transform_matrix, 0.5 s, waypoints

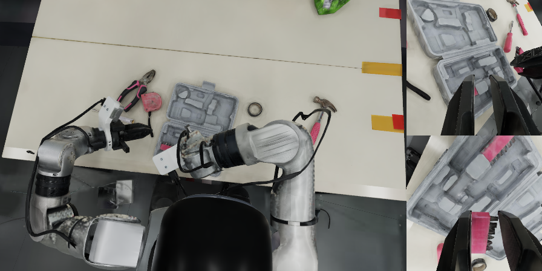R 203 58 102, 17 12 -98, 78 59 21, 23. L 226 171 129, 42 -74 -52, -48 -67 57, 12. Camera 96 16 755, 21 2 -98, 14 -99 1
right matrix: -0.601 0.780 0.174 0.203 0.799 0.590 0.116 0.058 -0.012 0.209 -0.978 0.102; gripper: 0.023
left matrix: 0.770 -0.480 0.422 0.226 -0.012 -0.671 -0.741 0.171 0.638 0.565 -0.522 0.129; gripper: 0.012

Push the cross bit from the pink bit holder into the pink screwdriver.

right matrix: -0.855 0.456 0.249 0.205 0.506 0.838 0.203 0.052 -0.117 0.299 -0.947 0.123; gripper: 0.000
left matrix: 0.910 -0.409 0.059 0.241 -0.138 -0.435 -0.890 0.128 0.390 0.802 -0.452 0.153
